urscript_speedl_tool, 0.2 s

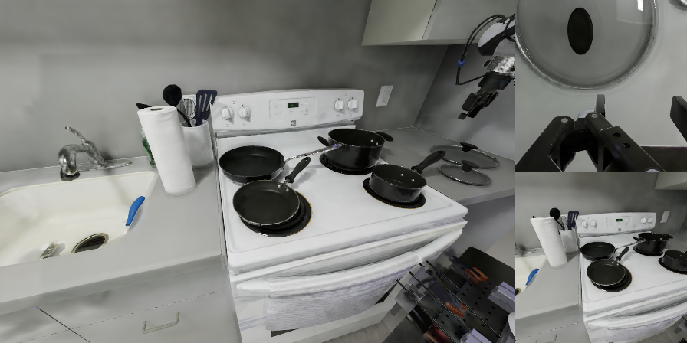R 884 223 769, -3 99 13, -95 1 -32, 62. Camera 404, -1 53 85, 100 2 0

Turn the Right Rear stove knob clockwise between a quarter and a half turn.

speedl(in_tool([-0.101, 0.253, -0.023, 0.02, -0.42, 0.04]), a=5)
rq_move(78)
